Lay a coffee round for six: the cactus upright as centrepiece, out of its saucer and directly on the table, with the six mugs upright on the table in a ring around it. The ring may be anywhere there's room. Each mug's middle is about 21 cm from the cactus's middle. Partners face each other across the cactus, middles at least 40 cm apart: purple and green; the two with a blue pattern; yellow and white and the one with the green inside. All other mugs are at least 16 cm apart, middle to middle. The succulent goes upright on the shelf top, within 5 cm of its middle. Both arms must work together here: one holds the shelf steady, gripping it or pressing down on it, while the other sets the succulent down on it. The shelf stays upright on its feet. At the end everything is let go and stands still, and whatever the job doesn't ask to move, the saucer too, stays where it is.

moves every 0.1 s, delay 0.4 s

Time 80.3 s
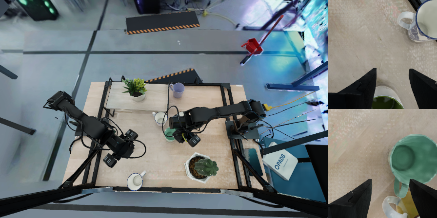C566 R523696295480597489434495575041 L454687268531592475441497419035

L494503496
L495502497499500500500
L496503498
L496503498
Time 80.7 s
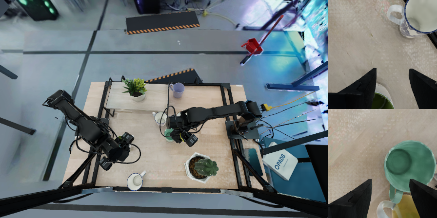C566 R522696295480597489433495574041 L450689266530592473441496419035

L496502498
L496502498499500501500
L498502499
hold
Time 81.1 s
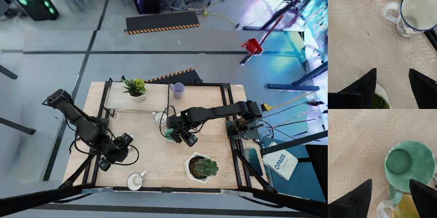C566 R522696295480597489433495574041 L448690265530591473441495420035

hold
hold
hold
R498509499
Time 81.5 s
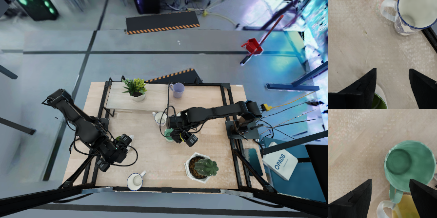C566 R522696295480597489433495574041 L447690264529592472441494420035

R498519497
R496527496
R494531496
R494530496
R494527497
R496520497
